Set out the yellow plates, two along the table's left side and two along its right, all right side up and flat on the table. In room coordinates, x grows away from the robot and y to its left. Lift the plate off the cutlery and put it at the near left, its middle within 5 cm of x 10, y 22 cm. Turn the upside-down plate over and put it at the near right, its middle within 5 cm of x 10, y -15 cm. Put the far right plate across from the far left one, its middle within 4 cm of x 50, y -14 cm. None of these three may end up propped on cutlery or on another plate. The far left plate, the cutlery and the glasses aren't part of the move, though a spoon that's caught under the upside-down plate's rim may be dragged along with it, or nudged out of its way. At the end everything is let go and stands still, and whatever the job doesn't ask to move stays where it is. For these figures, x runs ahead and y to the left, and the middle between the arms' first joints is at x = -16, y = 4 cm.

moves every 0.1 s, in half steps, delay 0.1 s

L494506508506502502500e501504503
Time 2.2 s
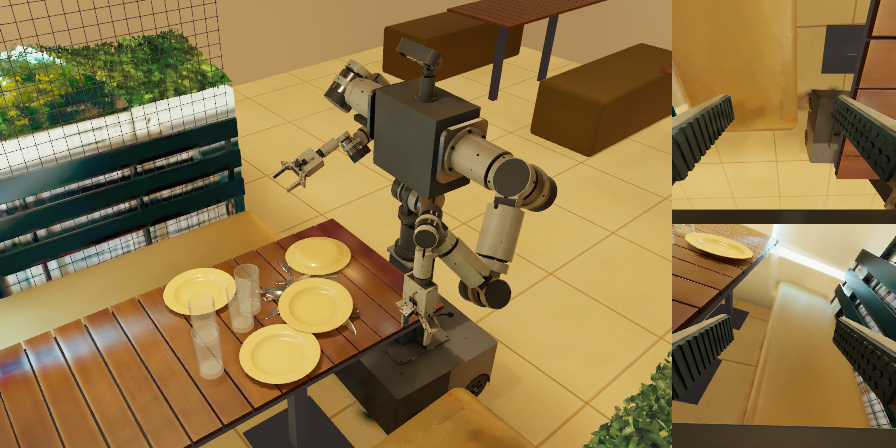C534 R445791742424537447437472572077e561752817 L552787541499600498442501581076e598752546

L477522530520506506500e501512510
L455540556535508512500e501524520
L435550579549510521500e502534530
L417550594561508531500e503542538
L407540594566500538500e503546546
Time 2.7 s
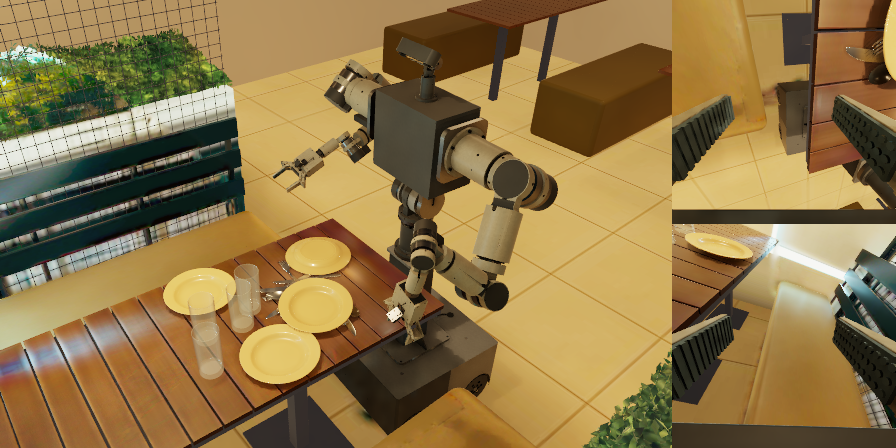C534 R445791742424537447437472572077e561752817 L537797558484592536452461578076e599758552

L402526584566492542500e504544548
L403514565559484545500e507542551
L411508539551476542500e509538547
L427506518541474535500e508532542
L447506503531476526500e505524535
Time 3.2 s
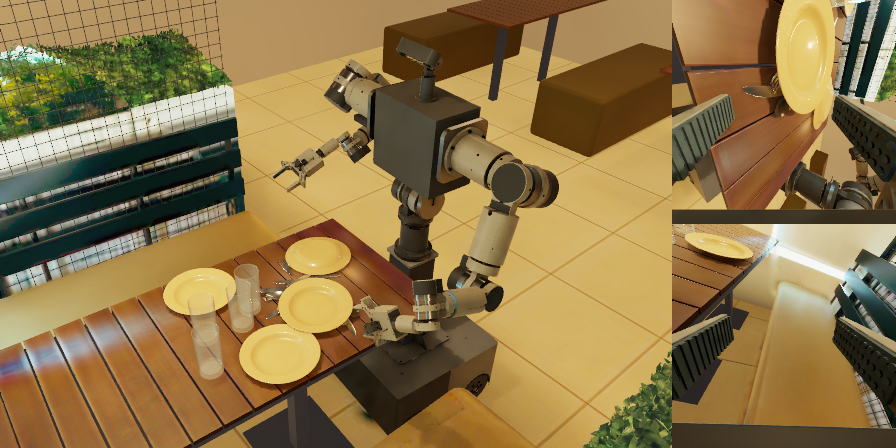C534 R445791742424537447437472572077e561752817 L512801572445550567469413539076e600768563

L471506497517484514500e504514522
L491502499507494504500e503506509
hold
hold
hold
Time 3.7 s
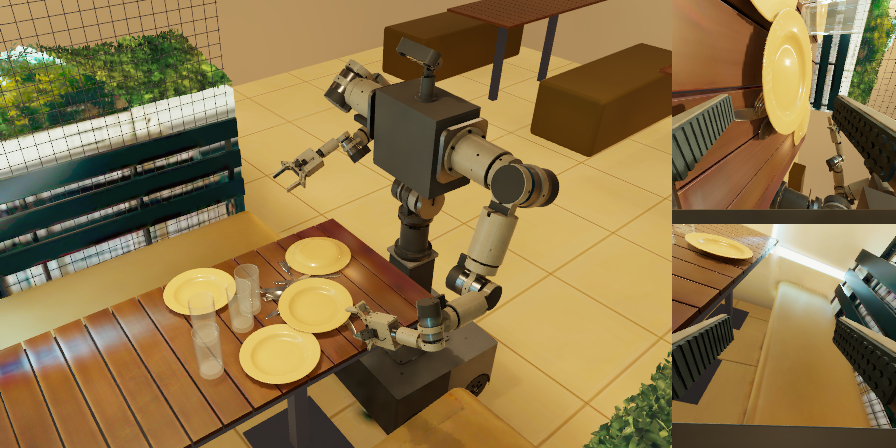C534 R445791742424537447437472572077e561752817 L509802572438541567472409530076e601771566

hold
L495510504499500502460
L490520508497500501460
L489524509498500499460
L489524509498500499471
L489524509498500499486
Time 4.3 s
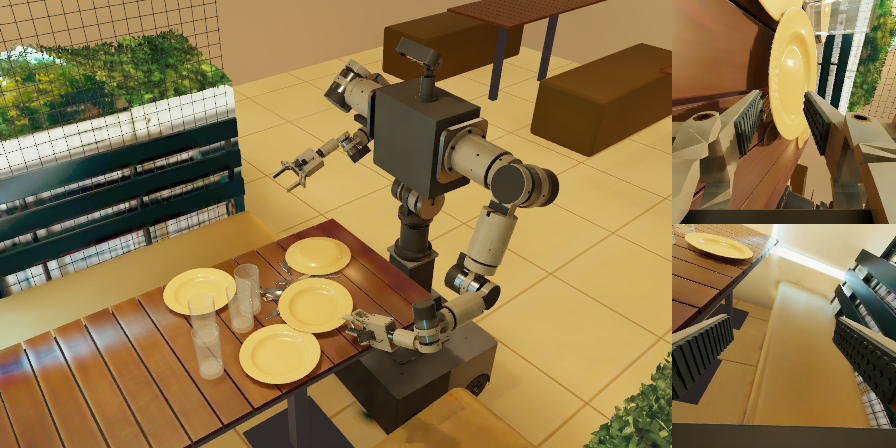C534 R445791742424537447437472572077e561752817 L507806574438542566472409531027e600771567

L489524509500500500495
L487522508
L490516508
L488512511
L483510518
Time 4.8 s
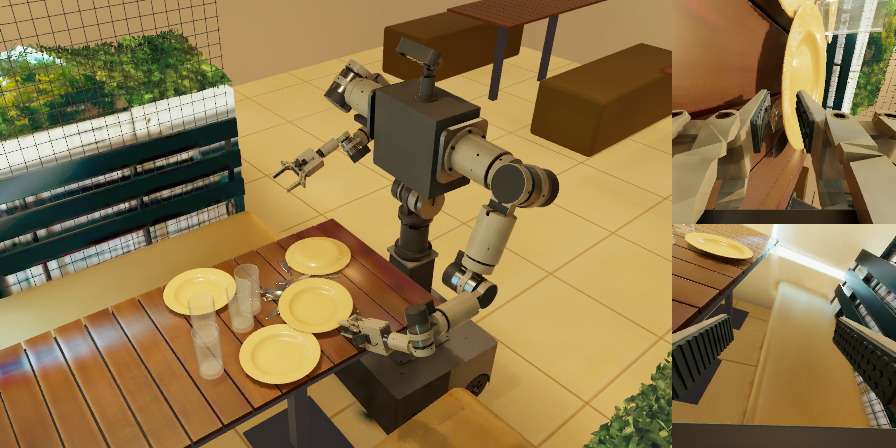C534 R445791742424537447437472572077e561752817 L503812576438542566472409531022e597771569

L482508519
L482508519
L482508519
L482508519
L487506515
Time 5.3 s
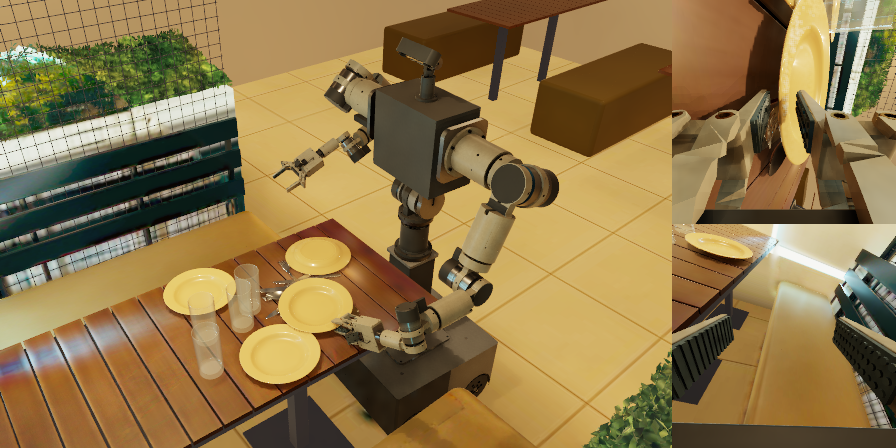C534 R445791742424537447437472572077e561752817 L499814581438542566472409531022e595771571

L496502507498500499477
L499502502498500499477
L500502500501500498487
L500500500501500498491
L500500500500500500491
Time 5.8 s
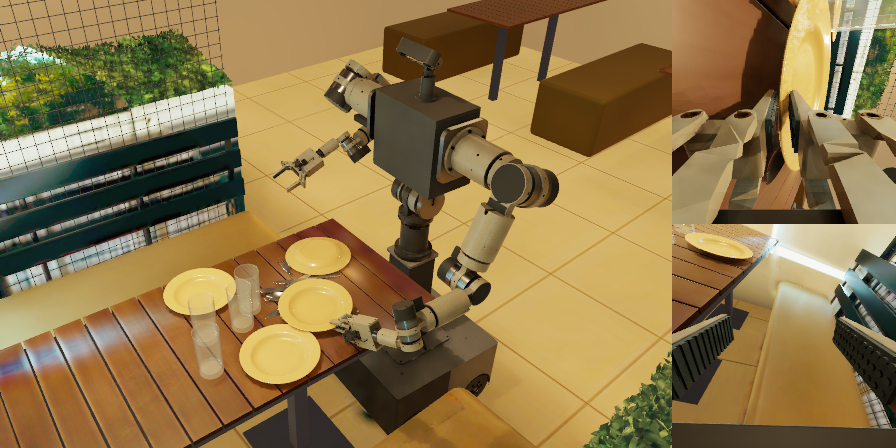C534 R445791742424537447437472572077e561752817 L498814582438543566471409531010e594771572

L500500500500500500491
L500478500
L500456500
L530452508506506506492
L559454516509512511493
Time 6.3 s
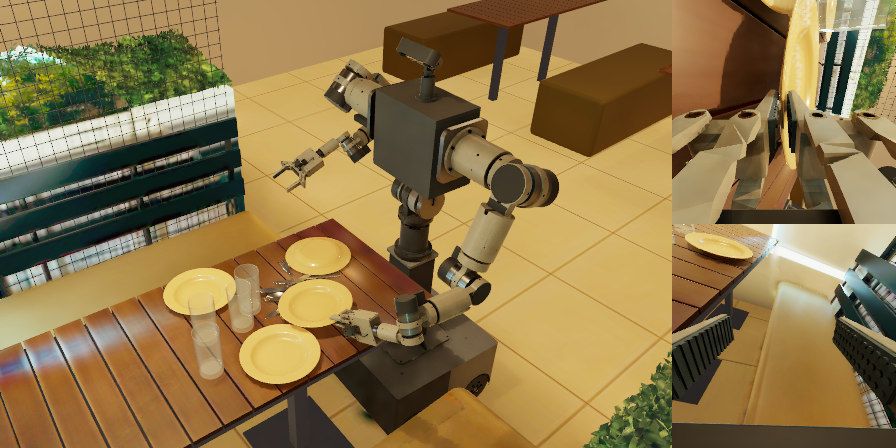C534 R445791742424537447437472572077e561752817 L501806583439540568474408530004e596772572

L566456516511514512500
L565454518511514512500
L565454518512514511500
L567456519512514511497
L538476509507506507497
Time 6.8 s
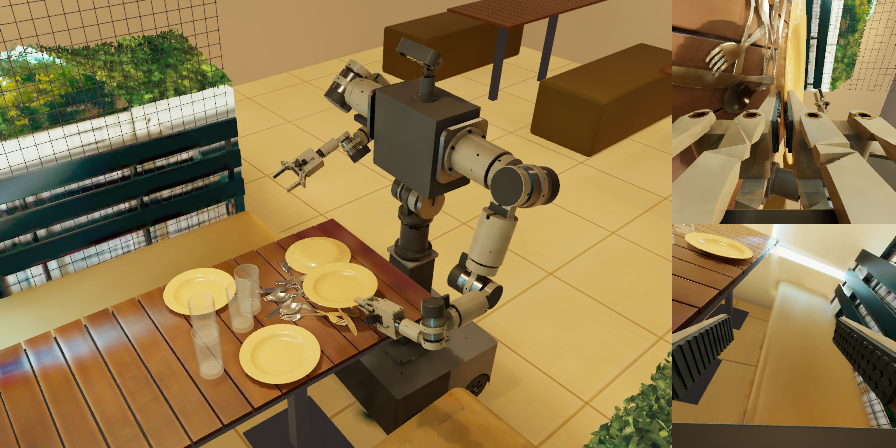C534 R445791742424537447437472572077e561752817 L519794589445525580488403522003e604775572

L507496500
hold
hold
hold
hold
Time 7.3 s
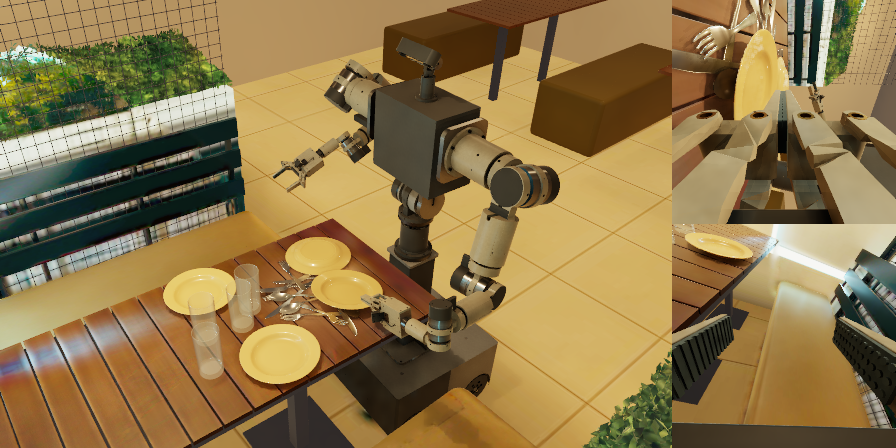C534 R445791742424537447437472572077e561752817 L520794589445524580489403521000e606776572

hold
L505508503496500499524
L512518508493500500524
L516524508493498500520
L514524507493498500500
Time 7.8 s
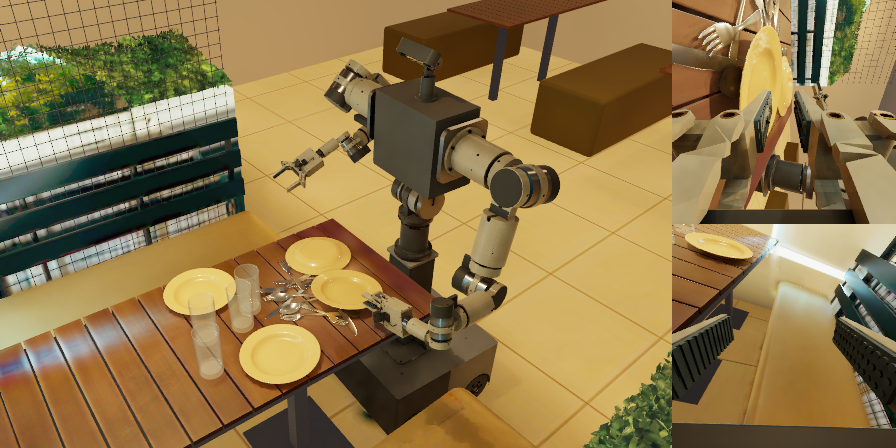C534 R445791742424537447437472572077e561752817 L522797590445527579489404526023e608777574

L513524509493498500500
L513524509493498500500
L512518508
L512518508494500501500
L514522507492498502500
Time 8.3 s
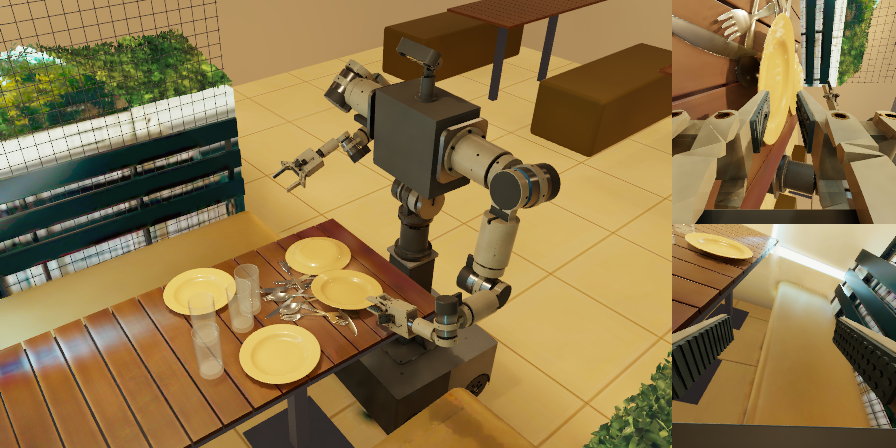C534 R445791742424537447437472572077e561752817 L525802592444532576489406531023e612780578

L514524507493498500500
L513524509493498500500
L513524509493498500500
L515524510493498500500
L512518508
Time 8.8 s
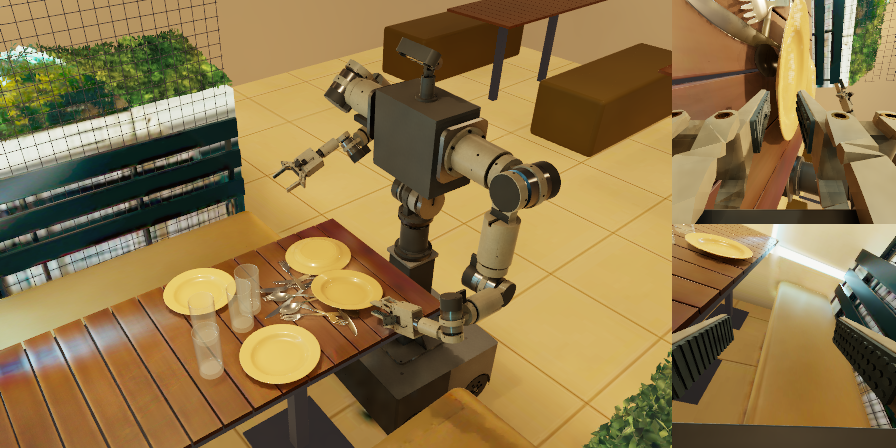C534 R445791742424537447437472572077e561752817 L529809594442537572489408538023e616782583

L498512513
L488508518
L484508520
L483508522
L483506522
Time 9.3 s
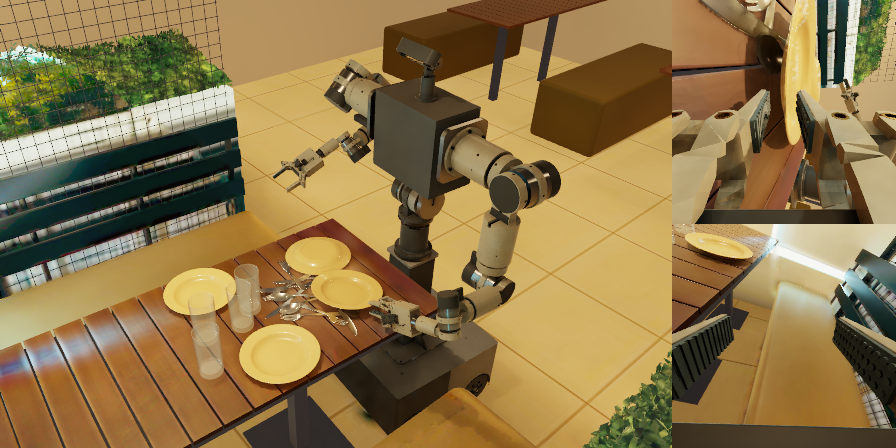C534 R445791742424537447437472572077e561752817 L526811598442537572489408538023e616783587

L484506520
L485508522
L491504513
L498502503498500499477
L500500500498500499477
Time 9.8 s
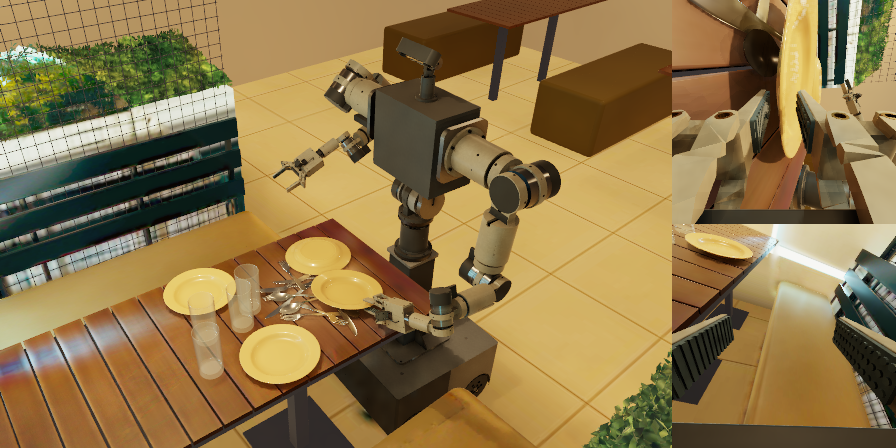C534 R445791742424537447437472572077e561752817 L523812602442538572488409539014e614783589

L502500501500500500486
L502502501500500500495
L500502500500500500495
L500500500500500500495
L500476500
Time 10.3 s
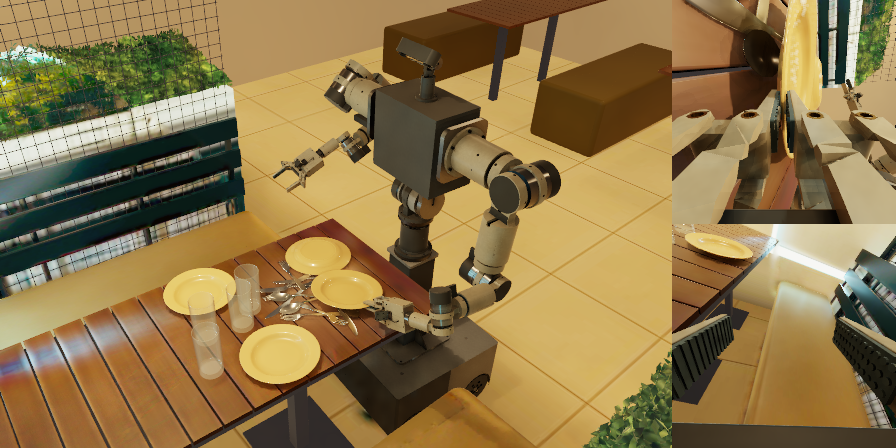C534 R445791742424537447437472572077e561752817 L523812602442538572489409539005e614783589

L500452500
L524432497517504497500
L548420496532506495500
L531456494518504498500
L505492496
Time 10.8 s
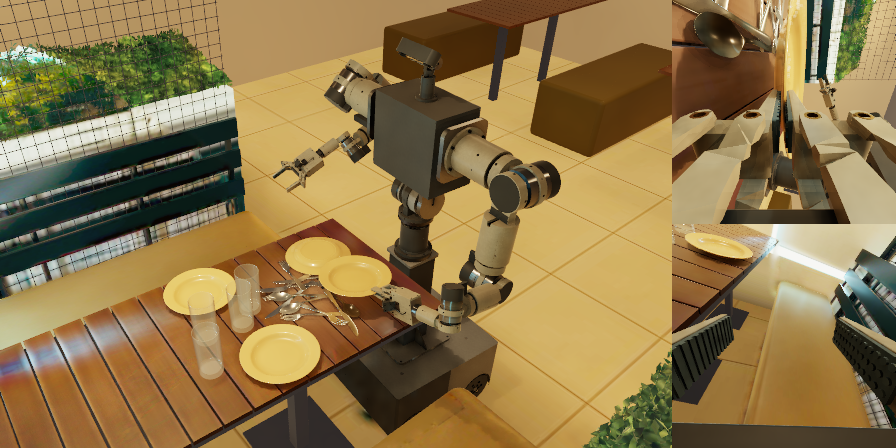C534 R445791742424537447437472572077e561752817 L529798602445529578487404526003e615783586

hold
hold
hold
L533520498503500499497e529504500
L605564491509502497497e586506498
L654584486512502496497e623500493
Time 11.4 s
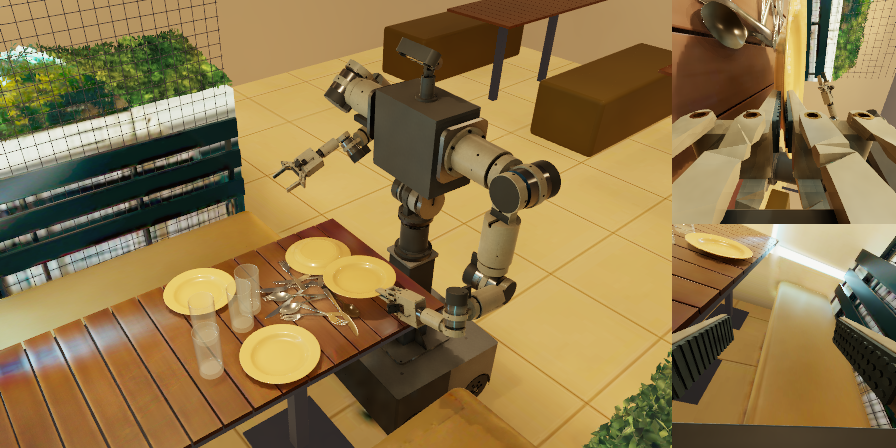C534 R445791742424537447437472572077e561752817 L539804601446526580487404523003e621783585

L628560485508498496497e602494496
L558524493e546496500
L512506501
hold
hold
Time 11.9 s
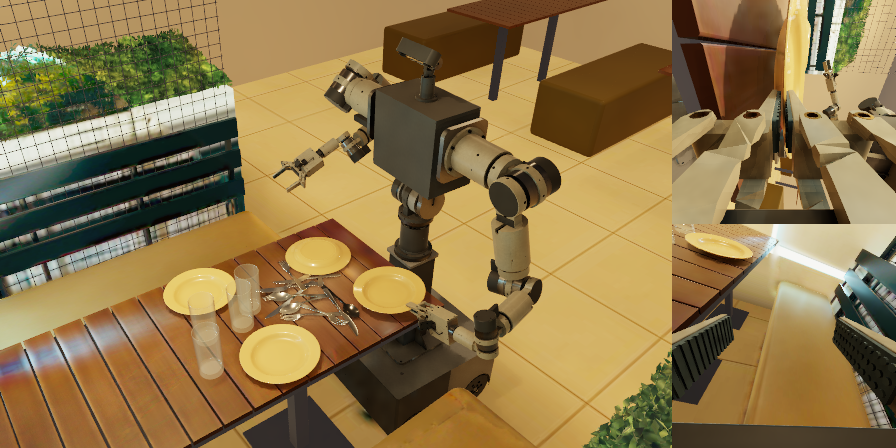C534 R445791742424537447437472572077e561752817 L555811599446525580485403520003e636783585

hold
L500512500
L500524500502500501497
L500516500
L498508499
L498510499
L500506500500500500514
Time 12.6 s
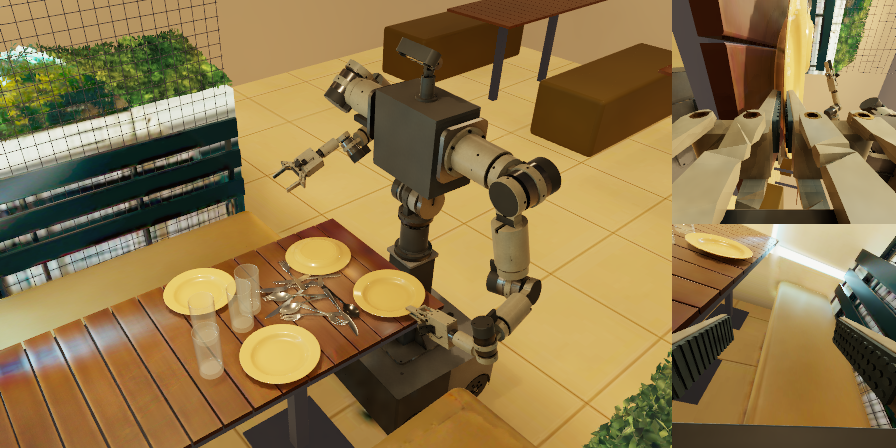C534 R445791742424537447437472572077e561752817 L555815599446524581486403519003e635783584

L500502500500500500512
L500500500500500500510
hold
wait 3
L507498490
L513494480
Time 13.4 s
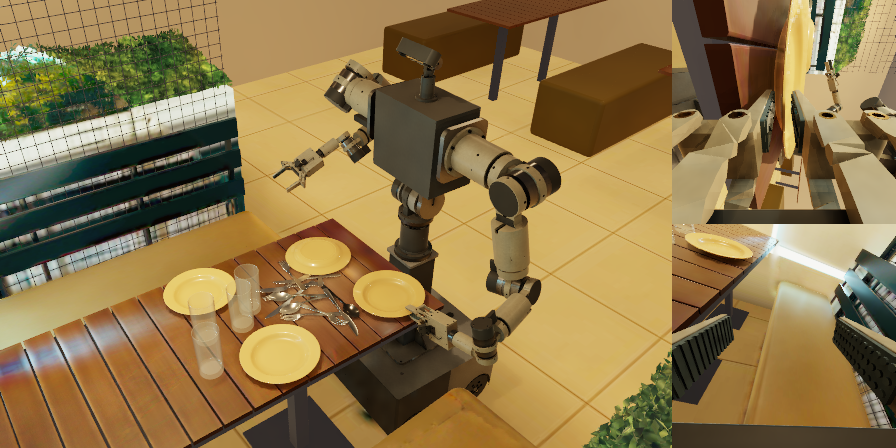C534 R445791742424537447437472572077e561752817 L556815598446524581486403519014e636782584

L516494477
L516494477
L514494476
L513494477
L517460475
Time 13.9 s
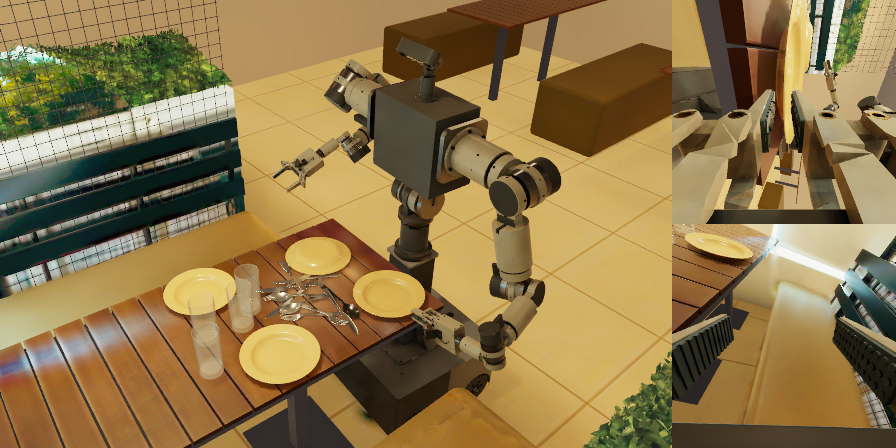C534 R445791742424537447437472572077e561752817 L560814592446524581486403519014e637781580

L518428473
L484432509500500500486
L454444544500500500486
L445446557499502502493
L442446557
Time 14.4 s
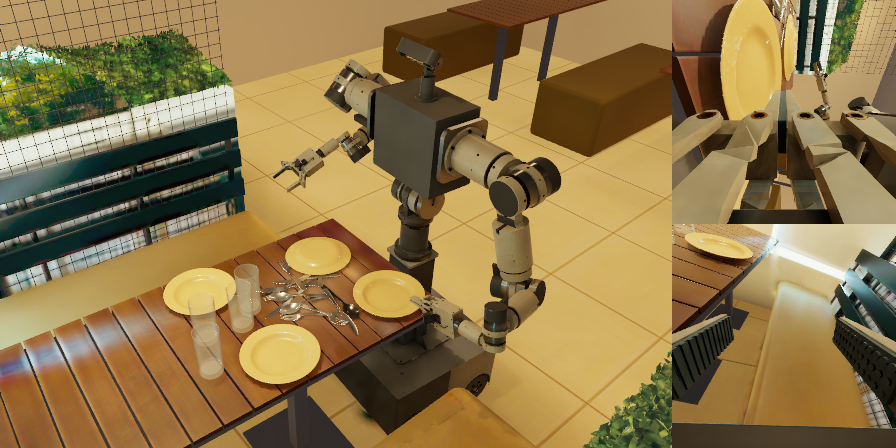C534 R445791742424537447437472572077e561752817 L554796597446524581486403519000e636782582

L443446556
L443446556
L469468532
L493492507
hold
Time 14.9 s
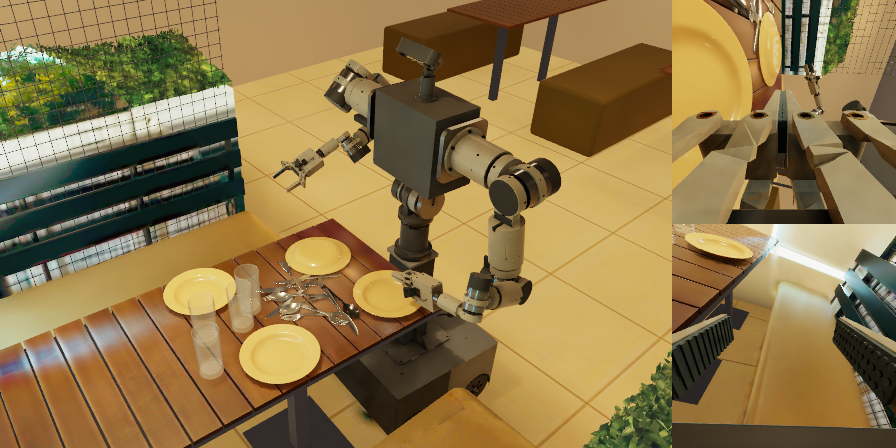C534 R445791742424537447437472572077e561752817 L543787607446524581486403519000e629784586

hold
L496500502501500498500e500500500
L484504506501500496500e493500496
L468510512501500491500e487500491
L456514519501500488500e480498487
L446520526499500487500e474498485
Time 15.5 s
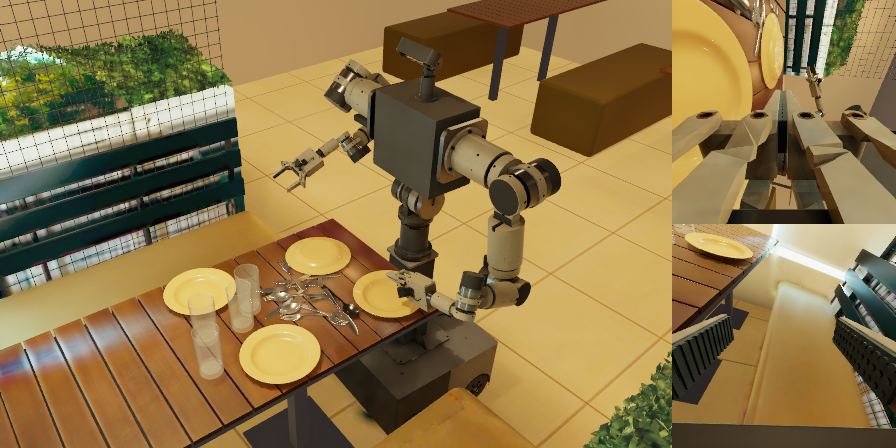C534 R445791742424537447437472572077e561752817 L537789609447526581480404519000e626783584

L439524534497500486500e469496482
L433526542496500485500e464494478
L432528548493500486500e460492478
L433530553490500486500e455490477
L436530558486502488500e454488479
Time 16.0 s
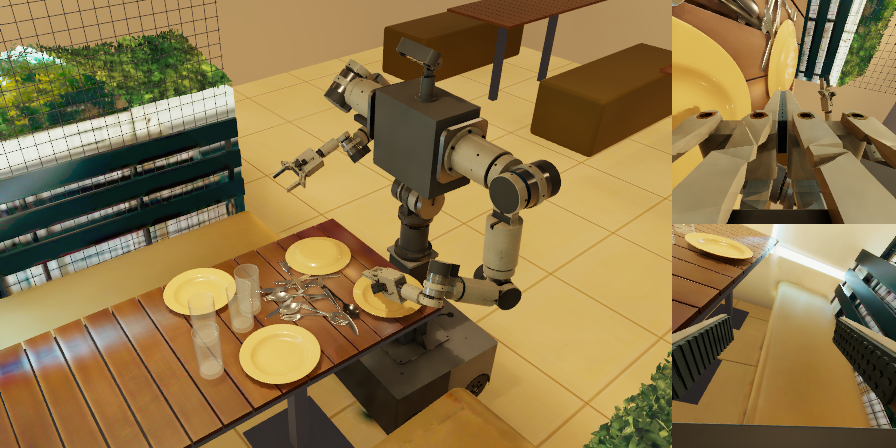C534 R445791742424537447437472572077e561752817 L519797621451538578467409523000e616782579

L443526560484502494500e453488480
L449522562485502497500e456486483
L456522562486504500500e458486484
L461518561486504503500e458486486
L471512558485504504500e465486488
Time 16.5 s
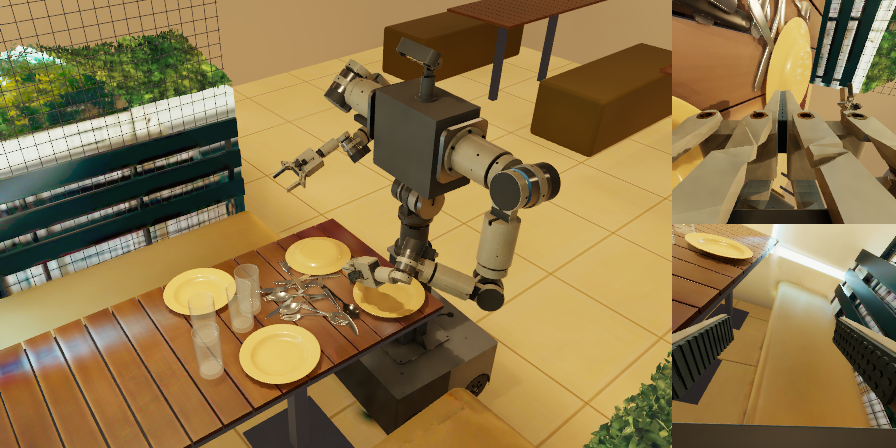C534 R445791742424537447437472572077e561752817 L505803637453549573465413536000e605778574

L480508551487504505500e470488492
L485506543491504506500e477490494
L490504532494504506500e483492496
L496502517e491496496
L498502506e497498498
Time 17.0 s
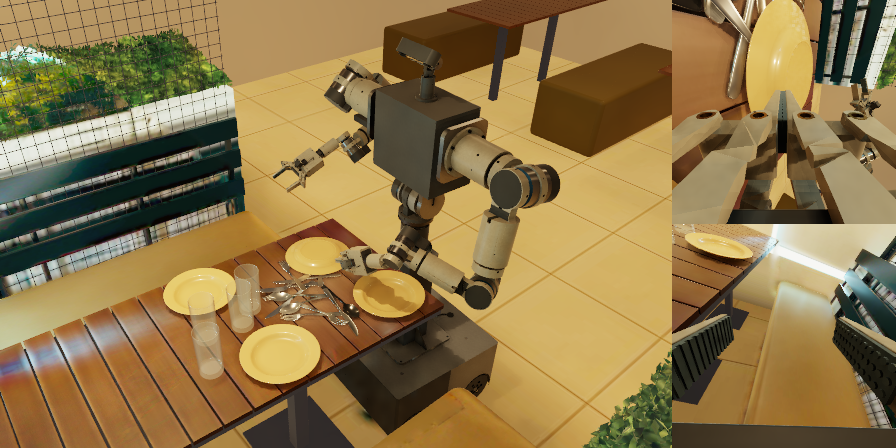C534 R445791742424537447437472572077e561752817 L501804647453553571471415544000e599776573

hold
hold
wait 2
L500510507500498500500
L498520513500494500500
L498522518500494500500
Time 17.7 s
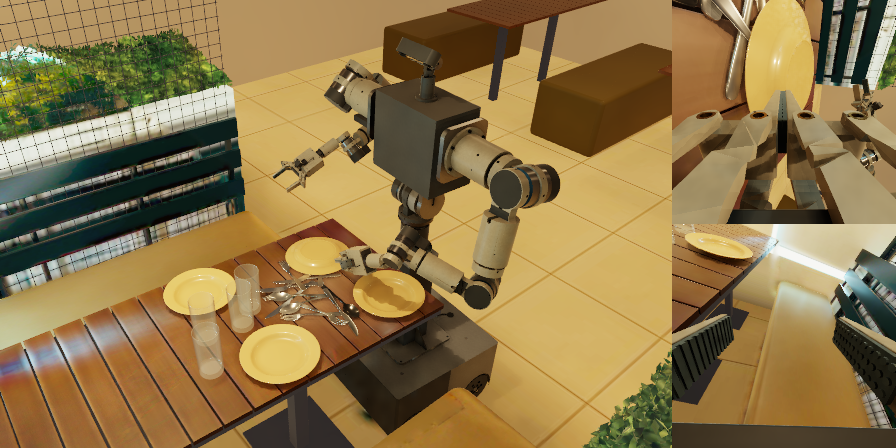C534 R445791742424537447437472572077e561752817 L501806648451553569470415544000e600777576

L498522518500494500500e515526553
L498522518500494500500e517526560
L497520519501494498500
L498522518500494500500
L499514512
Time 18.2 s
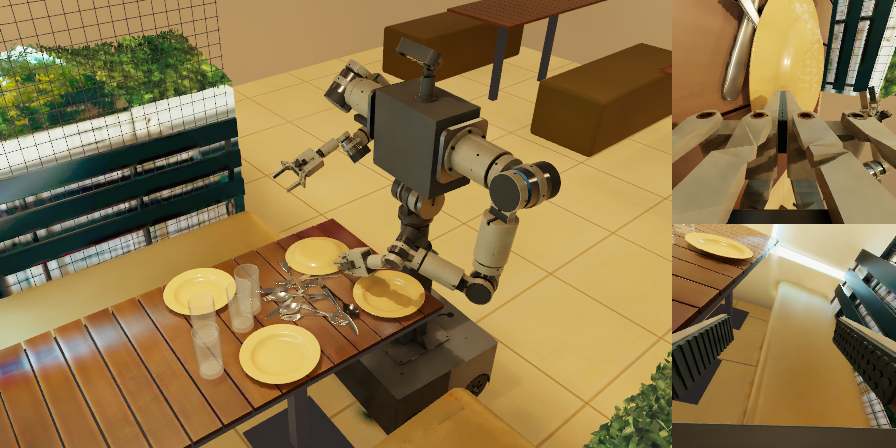C534 R445791742424537447437472572077e561752817 L500812653447553566468415542000e603782586

L493506514e500508536
L485502519e490506544
L482498524
L483500522
L483498522
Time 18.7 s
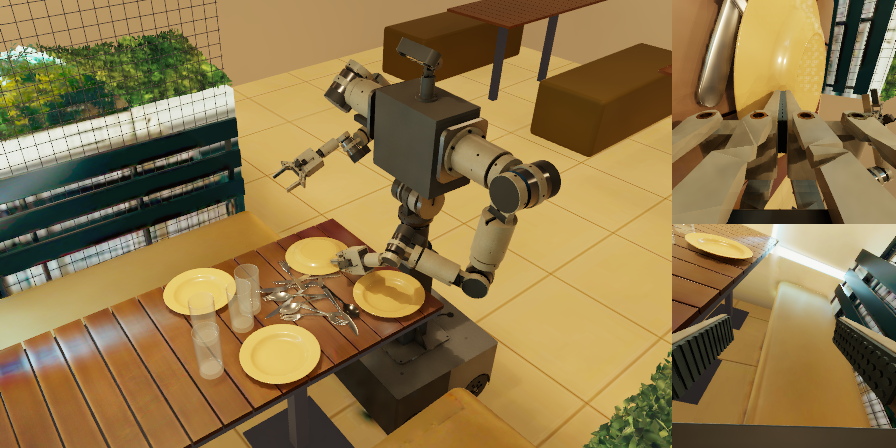C534 R445791742424537447437472572077e561752817 L496813658447553566467415542000e601783594

L483498522
L491500513e494500527
L491500513e494500527
L484500520
L483500522
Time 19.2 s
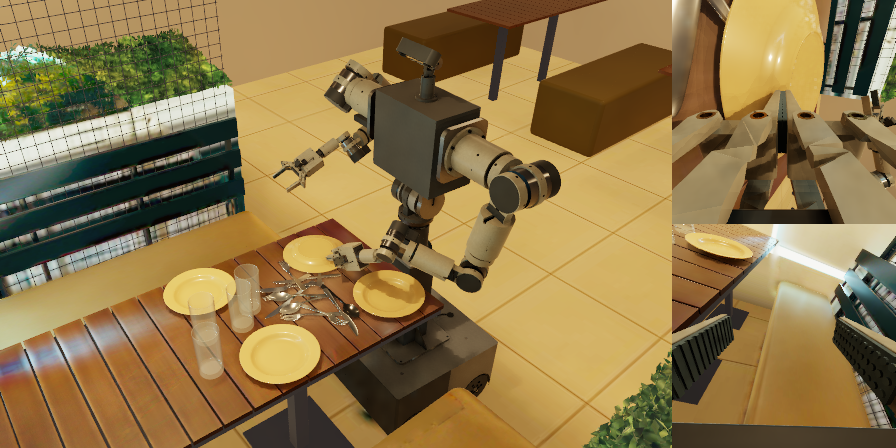C534 R445791742424537447437472572077e561752817 L492813662447553566467415542000e598782599

L483500522
L483500522
L483498522
L489498512
L489500512
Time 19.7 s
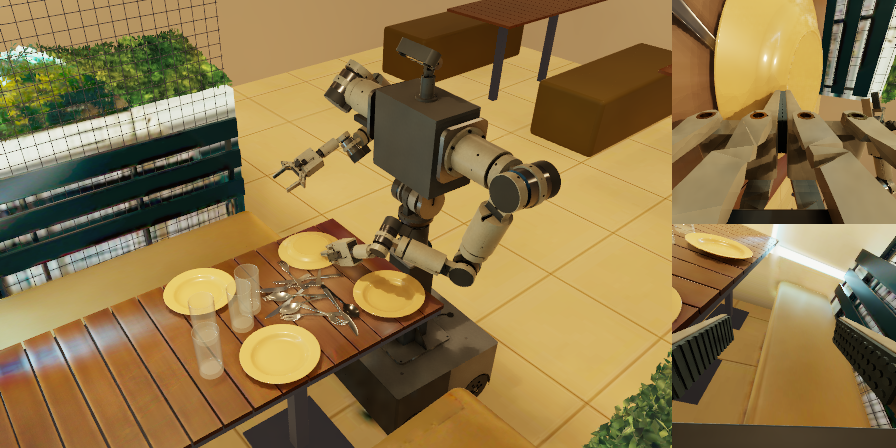C534 R445791742424537447437472572077e561752817 L488813668447553566467415542000e593780603

L485500519
L483500522
L483500522
L483500522
L483500522e480490501
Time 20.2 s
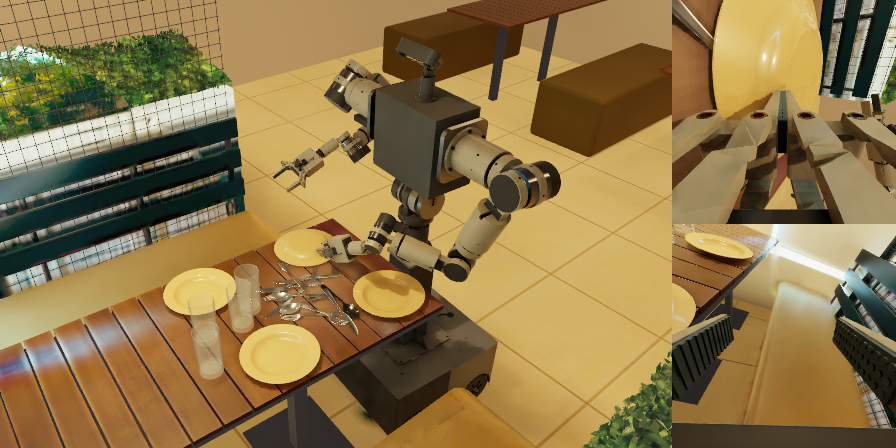C534 R445791742424537447437472572077e561752817 L484813673447553566467415542000e589778606

L491500513e488494492
L489500512
L485500519
L484500520
L483500522
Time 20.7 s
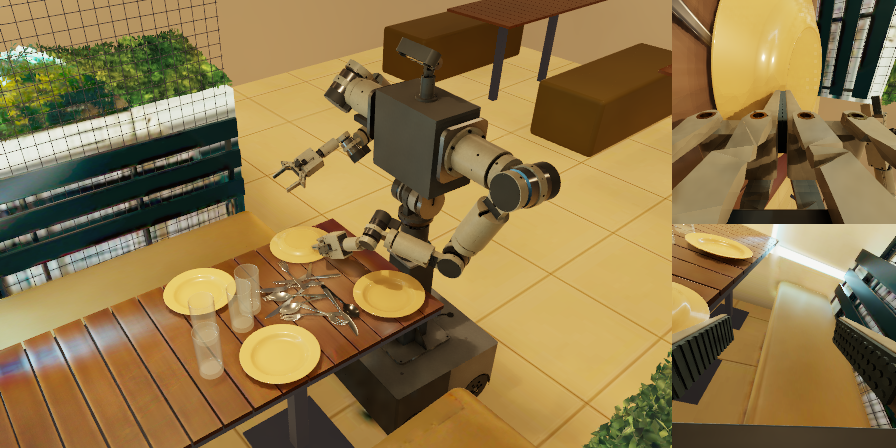C534 R445791742424537447437472572077e561752817 L480813678447553566467415542000e585775608

L483500522
L483500522
L489500512e486492495
L506486494e502504479
L516472480
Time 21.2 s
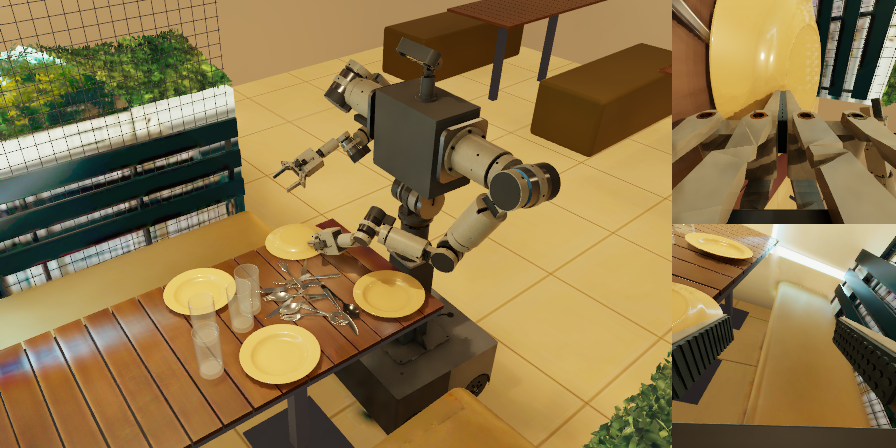C534 R445791742424537447437472572077e561752817 L478812681447553566467415542000e582774608

L527458456
L539446435
L542444427500498500540
L540444426500498500540
L541444429500500500540
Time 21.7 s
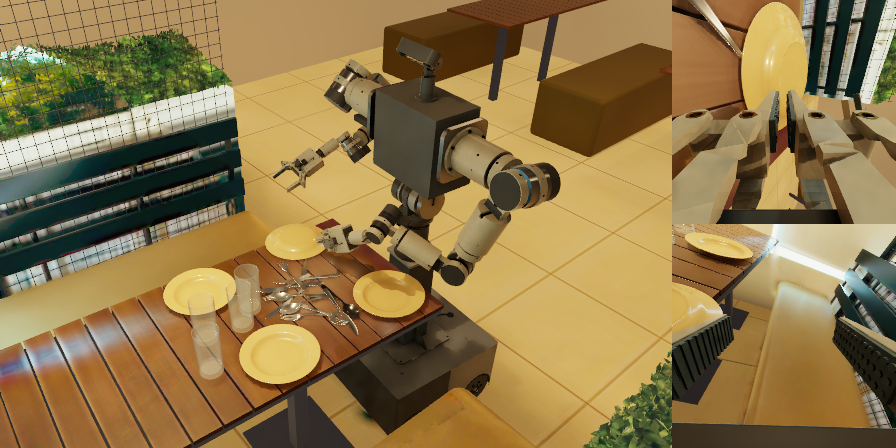C534 R445791742424537447437472572077e561752817 L487798665447553566467415542025e588777597

L541444429500500500524
L540444426500500500510
L540444426e516498458
L522468457e508500484
L504492491
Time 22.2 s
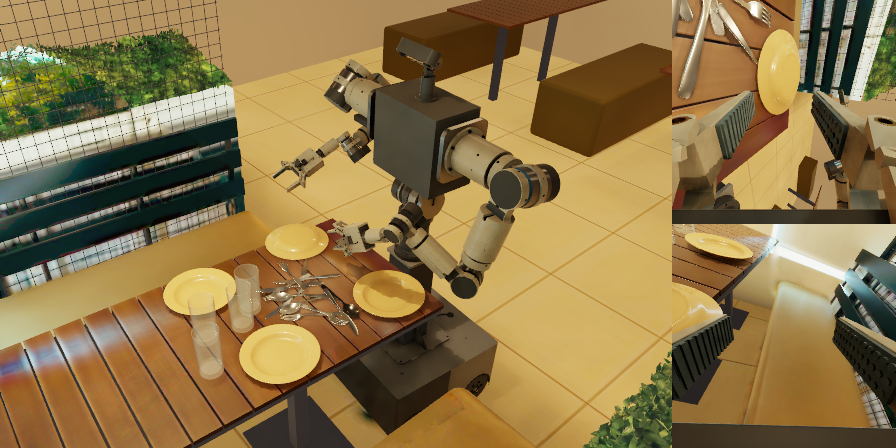C534 R445791742424537447437472572077e561752817 L497785648447553566466415541048e592777586

hold
hold
R503504495497500498500e498500503
R513512480485496490500e491502510
R526522462471494478500e480504518
R538532451460492466500e470506526
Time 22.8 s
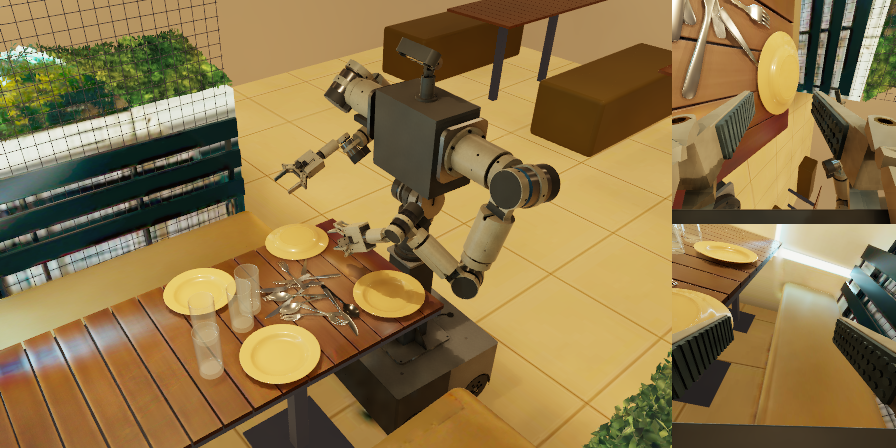C534 R448794738428537441433487573077e558752820 L497785648447553566467415542048e592777586

R549538446453492456500e463506533
R554540449448494445500e458504534
R555542458447496440500e452502540
R552542470448500434500e446500541
R546540485450502430500e443498541
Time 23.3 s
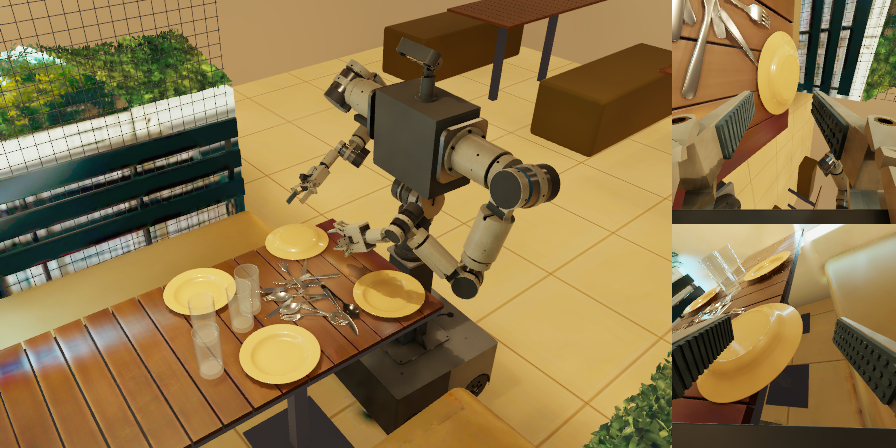C534 R462805726450534420444557560077e547753829 L497785648447553566467415542048e592777586

R535540502455506431500e444496537
R522540515463510434500e446494534
R510534524469512438500e451492530
R500530529474514446500e457490524
R494526530480512458500e463492519
